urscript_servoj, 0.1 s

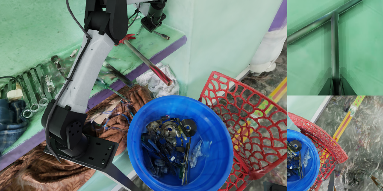R joints -13 77 99 -84 -7 -11, 276 -325 307, 47 1 -88, -1 -100 -2, 98. L joints -11 155 138 -48 -27 -65, 613 239 18, 47 37 -80, 81 -54 23, 8. Camera -81 -4 410, 56 30 -77, 30 -94 -15
servoj([-0.2280, 1.3484, 1.7247, -1.4665, -0.1159, -0.1863]) # right
rq_move(0) # right
servoj([-0.1872, 2.6969, 2.4135, -0.8297, -0.4700, -1.1412]) # left
rq_move(233) # left

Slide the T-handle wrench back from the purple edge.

servoj([-0.1775, 2.6899, 2.3903, -0.8017, -0.4698, -1.1381]) # left
rq_move(245) # left
